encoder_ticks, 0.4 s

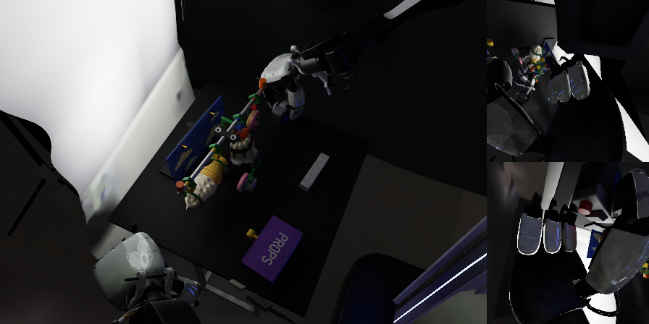R joints -25 -57 57 119 45 -150, 438 -215 43, 0 55 -84, -90 37 24, 51, tips 34 109 73, 37 33 79, 22 74 7, 37 72 -7, 50 71 -23. L joints -19 -34 78 -32 45 101, 455 319 203, -16 -55 -82, 95 -30 1, 58, tips 22 -113 80, 22 -29 82, 19 -76 9, 34 -74 0, 49 -77 -18. Camera 273 443 832, 21 -50 -84, -92 -40 0
1759,1399,2697,3400,2562,342,51,34,109,73,37,33,79,22,74,7,37,72,-7,50,71,-23,1835,1663,2931,1688,2562,3196,58,22,-113,80,22,-29,82,19,-76,9,34,-74,0,49,-77,-18

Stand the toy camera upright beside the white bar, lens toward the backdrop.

1746,1420,2556,3330,2686,435,5,34,109,73,37,33,79,22,74,7,37,72,-7,50,71,-23,1835,1663,2931,1688,2562,3196,63,22,-112,80,22,-29,82,19,-76,9,34,-74,0,49,-77,-18
